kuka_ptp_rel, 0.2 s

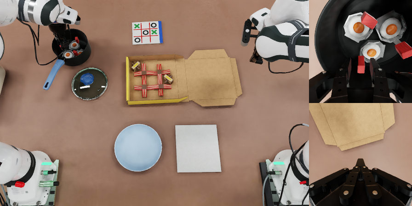R joints 2 -10 19 -147 4 138 -59, 412 -377 176, 2 -1 -100, 97 -24 2, 0. L joints -18 28 8 -113 7 132 37, 568 469 65, -13 18 -98, -78 -62 -1, 36. Camera -108 16 1032, 36 1 -93, 0 -100 -1

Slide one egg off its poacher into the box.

R: GRIP(0.0)
L: PTP_REL {A1 0.10, A2 0.02, A3 -0.08, A4 0.06, A5 0.13, A6 -0.21, A7 -0.30}
L: GRIP(0.0)
